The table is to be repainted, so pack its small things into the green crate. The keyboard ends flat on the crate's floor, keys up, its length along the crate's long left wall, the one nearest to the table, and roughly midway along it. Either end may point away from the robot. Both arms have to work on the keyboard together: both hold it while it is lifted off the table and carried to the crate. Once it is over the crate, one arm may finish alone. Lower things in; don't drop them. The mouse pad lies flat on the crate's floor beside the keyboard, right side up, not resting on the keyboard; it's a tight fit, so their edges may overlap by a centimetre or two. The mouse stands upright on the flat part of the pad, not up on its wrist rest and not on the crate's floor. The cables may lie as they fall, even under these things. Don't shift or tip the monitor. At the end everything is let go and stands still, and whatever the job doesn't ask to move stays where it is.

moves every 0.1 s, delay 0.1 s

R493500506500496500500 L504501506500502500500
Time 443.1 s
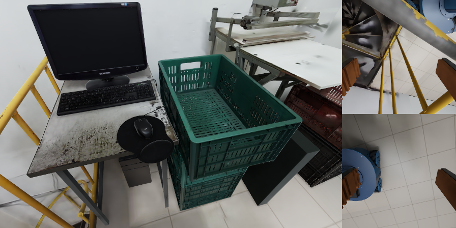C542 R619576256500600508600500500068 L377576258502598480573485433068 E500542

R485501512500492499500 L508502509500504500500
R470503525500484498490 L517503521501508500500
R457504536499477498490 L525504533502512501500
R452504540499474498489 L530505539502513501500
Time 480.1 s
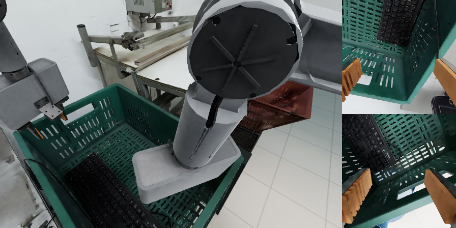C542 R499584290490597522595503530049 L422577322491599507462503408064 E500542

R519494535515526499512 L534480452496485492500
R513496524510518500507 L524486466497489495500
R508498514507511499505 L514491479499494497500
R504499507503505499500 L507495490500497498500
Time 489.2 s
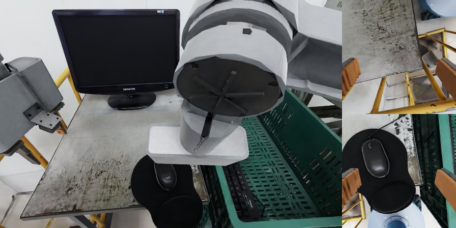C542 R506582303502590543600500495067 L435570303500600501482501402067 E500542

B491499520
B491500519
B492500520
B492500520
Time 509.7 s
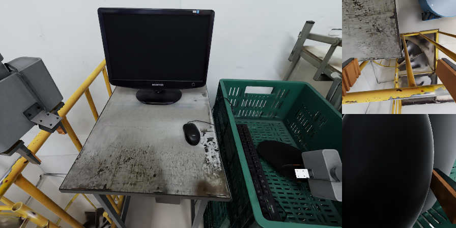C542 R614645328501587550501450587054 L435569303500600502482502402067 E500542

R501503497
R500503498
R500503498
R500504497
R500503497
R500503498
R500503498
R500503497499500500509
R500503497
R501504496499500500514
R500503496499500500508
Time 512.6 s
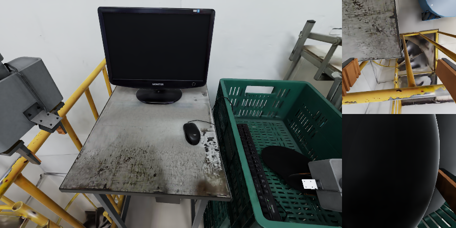C542 R617647319503589545501455589065 L435570303500600501482501402067 E500542

R514497501504501498500
R512499497502501499500
R511500495501501499500
R511501494500502498500
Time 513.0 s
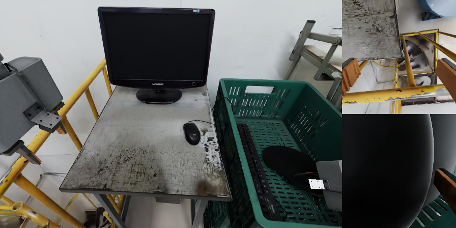C542 R623646319506586550502450587065 L435570303500600501482501402067 E500542

R511501493
R511501493500501499500
R510502492
R509502492499501499500
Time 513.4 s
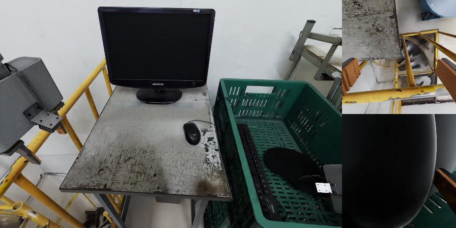C542 R627646316508586550502450586065 L435570303500600501482501402067 E500542

R505504490497501499500
R501506488495501500500
R500506488495500500500
R500505489495500500500
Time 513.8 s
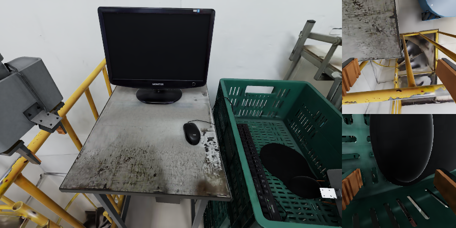C542 R629648311509589545503455589065 L435570303500600501482501402067 E500542

R501504492496501500500
R500503495
R500501498
hold
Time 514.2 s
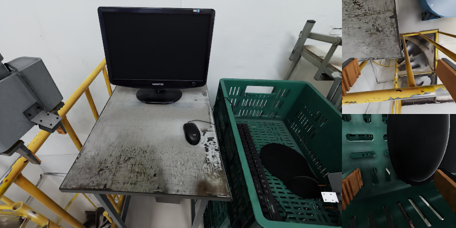C542 R629649309510590541503458591065 L435570303500600501482501402067 E500542

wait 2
R497495502
R495489503
R490477506
R485467509
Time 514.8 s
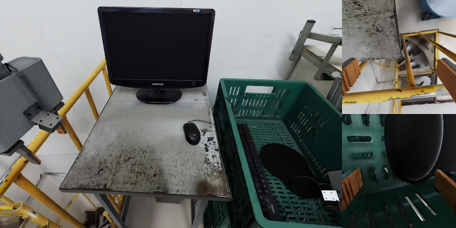C542 R628646309510591541503458591065 L435570303500600501482501402067 E500542

R482458511500501502500
R482453510500503503500
R481445509501508505500
R479441508501510507500
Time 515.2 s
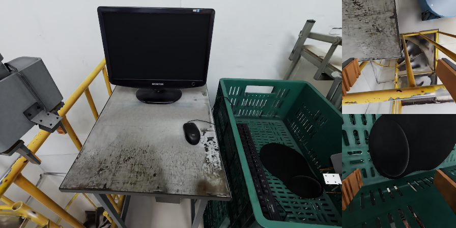C542 R619624314508591540512459590065 L435570303500600501482501402067 E500542

R479439509501510507500
R480438509501511507500
R479440508501511507500
R478440509502511507500
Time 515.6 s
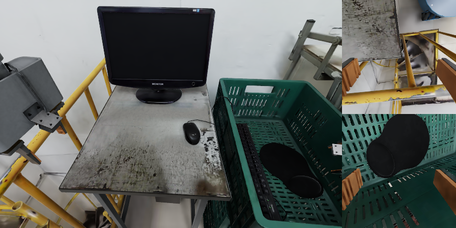C542 R612601317506591540529460587065 L435570303500600501482501402067 E500542

R470452509502511508500
R463462510502512508500
R453478510501514509500
R444490511502515510500
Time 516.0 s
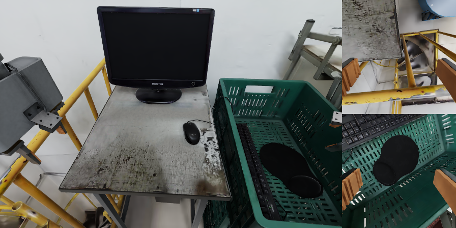C542 R598583320502591542551463578065 L435570303500600501483501402067 E500542

R439498511502514510500
R437502511501514510500
R435503511501515510500
R434503511501515510500
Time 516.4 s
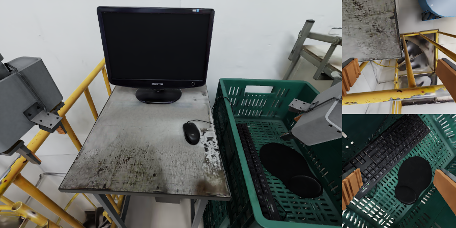C542 R569582326497590544577474558065 L435570303500600501483501402067 E500542

R436503511501515510500
R435504510502515509500
R435504511502515509500
R435503511501514510500
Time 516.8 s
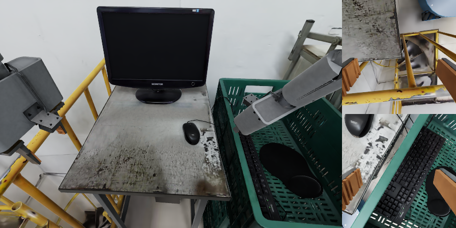C542 R542583332495588548592486536065 L435570303500600501483501402067 E500542

R438506511501513510500
R442508512502514509500
R460522516501509506500
R478534519500504503500
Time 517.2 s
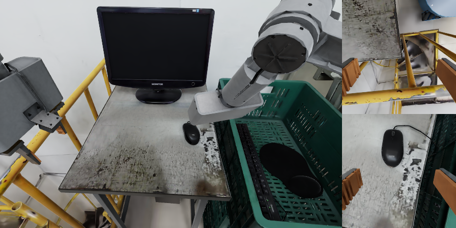C542 R521586337492586551598498519065 L435570303500600501483501402067 E500542

R491541521
R497544522
R499533515
R500520510
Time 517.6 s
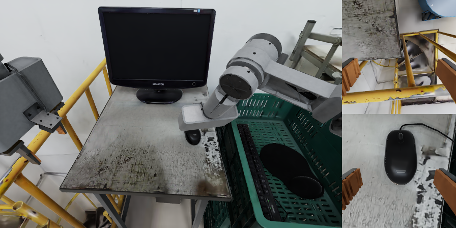C542 R517604347492586550599500515065 L435570303500600501483501402067 E500542

R500509505
R500503501
hold
hold
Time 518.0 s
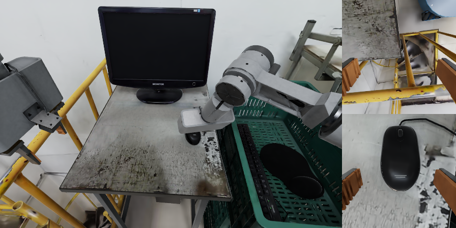C542 R517606348492586550599500515065 L435570303500600501483501402067 E500542

R500503502
R500506504
R500513509
R500519513
R498521512
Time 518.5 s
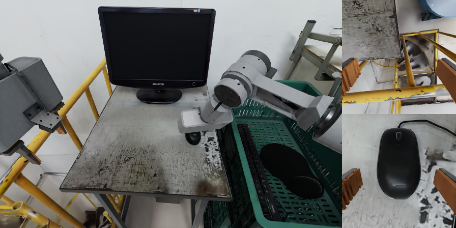C542 R518610351492586551599500515065 L435570303500600501483501402067 E500542

R497521511
R498519510
R498518509
R498510505500500500495
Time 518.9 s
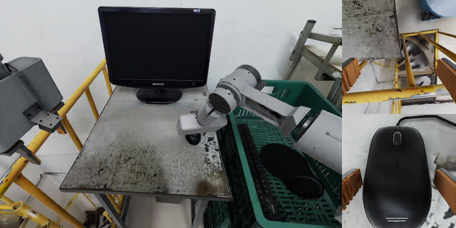C542 R517619357492586551599500515065 L435570303500600501483501402067 E500542

R499503501500500500495
R499500500500499500491
R500500500500500500491
R500500500500500500491
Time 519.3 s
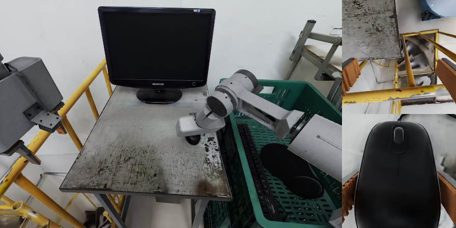C542 R516620357492586551599500516057 L435570303500600501483501402067 E500542

R500500500500500500495
R500500500500500500495
R500500500500500500495
R500500500500500500505
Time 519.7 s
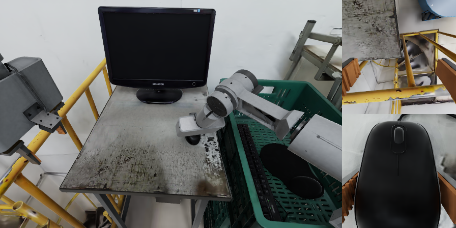C542 R516620357492586551599500516057 L435570303500600501483501402067 E500542

R500498500
R500496500
R501479495
R501462489
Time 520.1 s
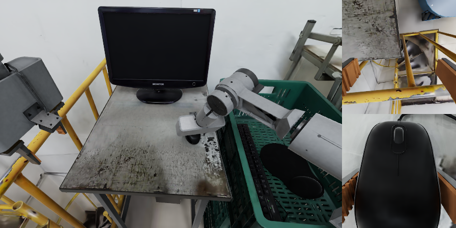C542 R516616356492586550599500516057 L435570303500600501483501402067 E500542

R502449482
R503443476
R510445476
R515450478
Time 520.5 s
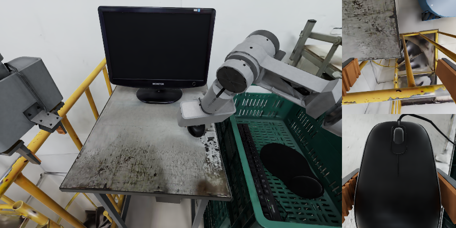C542 R517597347492586550599500516057 L435570303500600501483501402067 E500542

R532467485500503500500
R546480491501504500500
R559491496501505500500
R566497498500506500500
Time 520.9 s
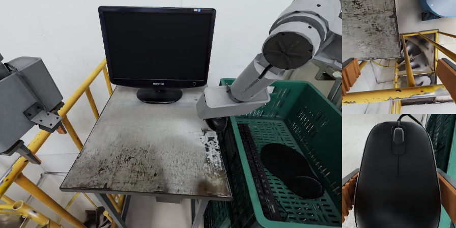C542 R532585341494586551599499513057 L435570303500600501483501402067 E500542

R567499499500506500500
R566500499500505500500
R566499499500505500500
R568499499500506501500
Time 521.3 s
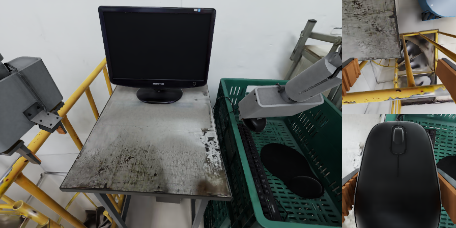C542 R560584340498586551600499505057 L435570303500600501483501402067 E500542

R566500498500506501500
R567500498500506500500
R565501498500506500500
R564502498500506500500
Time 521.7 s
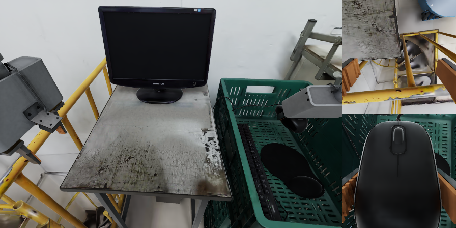C542 R588584339502586551600499498057 L435570303500600501483501402067 E500542

R556510500500505500500
R547519502500504501500
R534532505
R523542507500502500500
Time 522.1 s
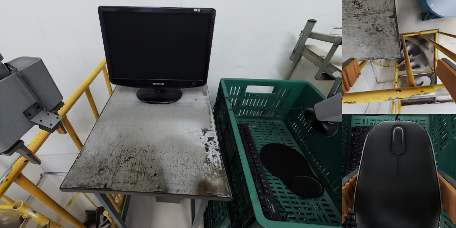C542 R612592340505586552600500491057 L435570303500600501483501402067 E500542

R514551509
R509558511
R506560511
R505560510
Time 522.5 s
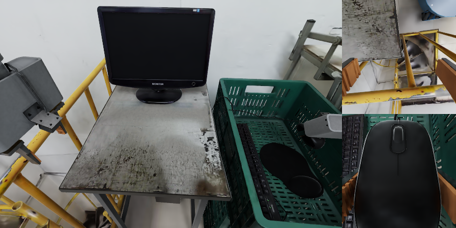C542 R616615345505585552600500491057 L435570303500600501482501402068 E500542

R506560510
R505561509
R503554507
R503548507
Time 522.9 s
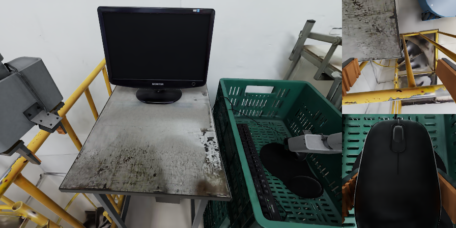C542 R618637349505585552600500490057 L435570303500600501482501402068 E500542

R502534504
R499520501
R499515500
R500514500
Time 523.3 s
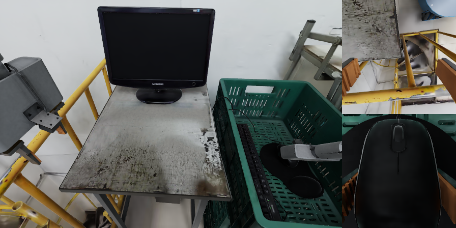C542 R619651350505586552600500490057 L435570303500600501482501402068 E500542

R500511500
R500507500
R500503500
hold
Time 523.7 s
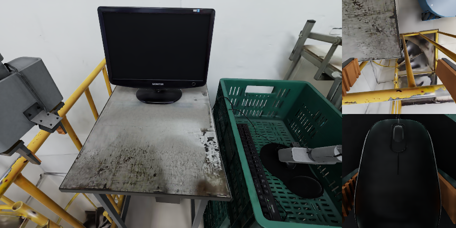C542 R619654350505586551600500490057 L435570303500600501482501402068 E500542

hold
hold
hold
hold
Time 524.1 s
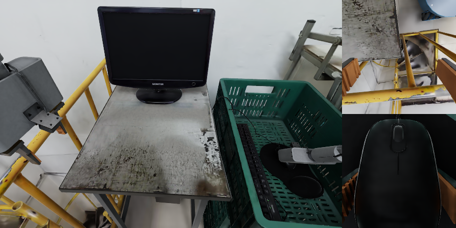C542 R619654350505586551600500490057 L435570303500600501482501402068 E500542

hold
hold
hold
hold
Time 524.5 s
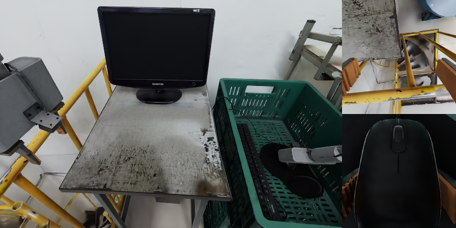C542 R619654350505586551600500490057 L435570303500600501482501402068 E500542

hold
hold
hold
R500500500500500500514
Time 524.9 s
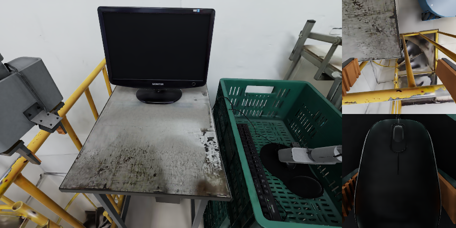C542 R619654350505586551600500490057 L435570303500600501482501402068 E500542

R500500500500500500512
hold
hold
R500498499
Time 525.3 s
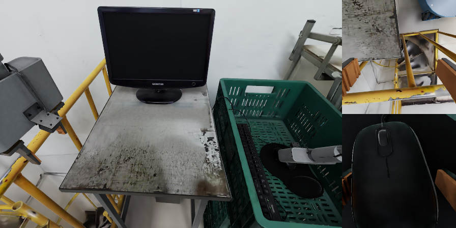C542 R619654350505586551600500490068 L435570303500600501482501402068 E500542

R500496498
R499484493
R499473487
R499467486
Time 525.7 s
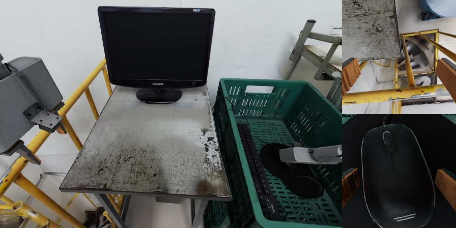C542 R618648347505586551600500491068 L435570303500600501482501402068 E500542

R501466485
R500456482
R499446479
R499441478
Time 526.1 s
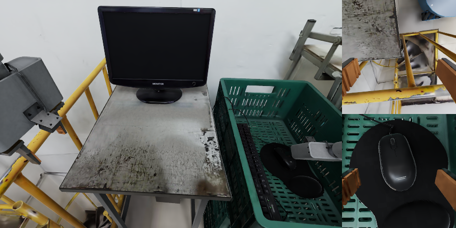C542 R617632340505586551600499491068 L435570303500600501482501402068 E500542

R499442478
R499442479
R498440479
R499443480
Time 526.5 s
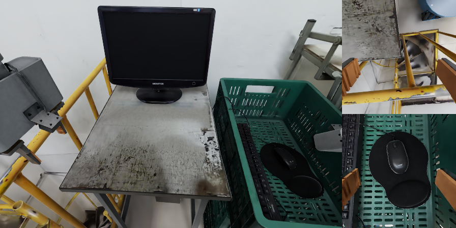C542 R616604329505586551600499490068 L435570303500600501482501402068 E500542

R498446480
R498461486
R499476492
R500489496
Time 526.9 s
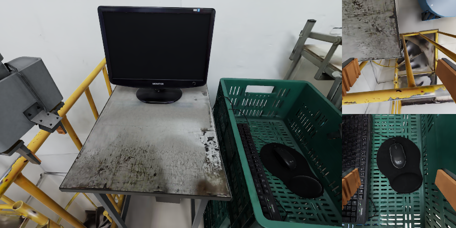C542 R616588323506586551600499490068 L435570303500600501482501402068 E500542

R500497499
hold
hold
hold
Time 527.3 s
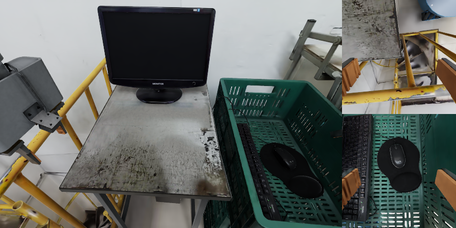C542 R616586323506585552600499490068 L435570303500600501482501402068 E500542

hold
hold
hold
hold
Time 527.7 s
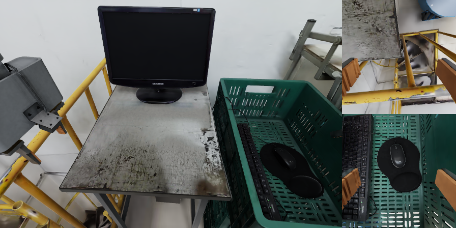C542 R616586323506585552600499490068 L435570303500600501482501402068 E500542

hold
hold
hold
hold
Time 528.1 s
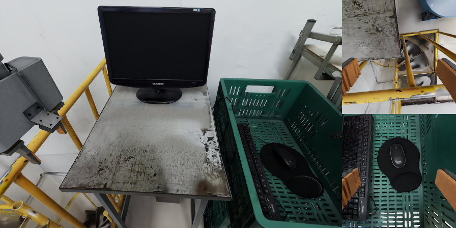C542 R616586323506585552600499490068 L435570303500600501482501402068 E500542

hold
